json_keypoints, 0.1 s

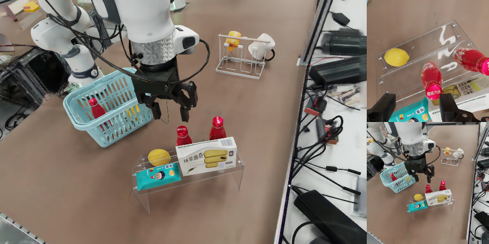R 649 -292 299, 1 -3 -100, 98 19 1, 58. Camera 876 -620 727, -33 57 -75, 91 39 -11
{"arm": {"points": [647.7, -288.5, 418.5, 611.1, -299.5, 298.3, 687.1, -284.5, 298.8]}}

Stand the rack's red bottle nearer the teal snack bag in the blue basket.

{"arm": {"points": [663.0, -291.2, 409.5, 624.5, -297.5, 289.5, 701.0, -283.7, 289.4]}}
